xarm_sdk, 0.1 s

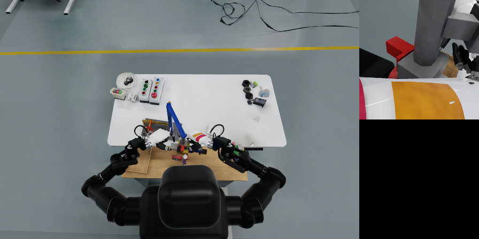R 325 -4 221, -38 82 -43, 88 46 10, 20, tips -70 114 181, -80 164 200, -69 120 144, -87 119 134, -108 124 126. L 337 60 190, -37 -70 -61, 92 -37 -14, 46, tips -1 135 173, 3 202 183, 17 144 132, 32 153 122, 53 161 116. Camera -15 8 1237, 44 1 -90, 1 -100 -1
right.set_servo_cartesian([324.7, -4.3, 221.0, 166.4, -63.8, 129.8])
right.set_gripper_position(178)
right.move_thumb(-70.3, 114.0, 180.6)
right.move_index(-79.7, 164.3, 199.8)
right.move_middle(-69.1, 119.8, 144.5)
right.move_ring(-87.0, 119.3, 134.0)
right.move_little(-107.9, 124.2, 126.5)
left.set_servo_cartesian([336.8, 60.1, 190.2, -167.5, 51.2, 78.1])
left.set_gripper_position(416)
left.move_thumb(-0.8, 134.6, 172.6)
left.move_index(3.2, 202.5, 183.1)
left.move_middle(16.6, 143.6, 131.7)
left.move_ring(32.3, 152.7, 122.3)
left.move_little(53.2, 161.3, 116.1)

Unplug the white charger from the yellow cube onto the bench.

right.set_servo_cartesian([324.8, -4.3, 220.9, 166.4, -63.8, 129.8])
right.set_gripper_position(29)
right.move_index(-79.7, 164.0, 199.8)
left.set_servo_cartesian([334.8, 56.1, 188.1, -167.4, 51.3, 78.3])
left.set_gripper_position(472)
left.move_thumb(-0.8, 134.8, 172.6)
left.move_index(3.2, 202.3, 183.1)
